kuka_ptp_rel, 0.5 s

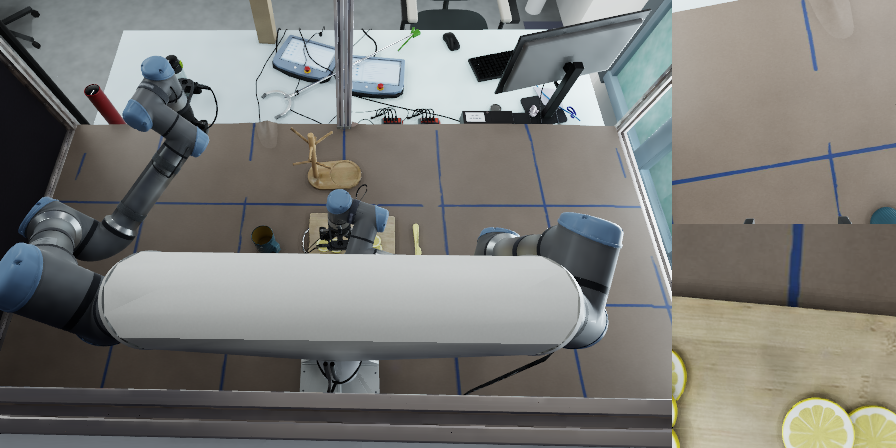R joints 27 -39 83 -93 109 -112, 415 5 65, -1 0 -100, -5 100 0, 76. L joints -79 -126 -97 -60 -135 -7, 649 486 375, 0 1 -100, -17 -99 -1, 60. Camera -189 -13 1516, 42 2 -91, 1 -100 -2

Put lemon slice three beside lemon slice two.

R: PTP_REL {A1 2.68, A2 -10.18, A3 4.18, A4 5.19, A5 1.73, A6 -3.76}
R: GRIP(75.9)
L: GRIP(60.0)
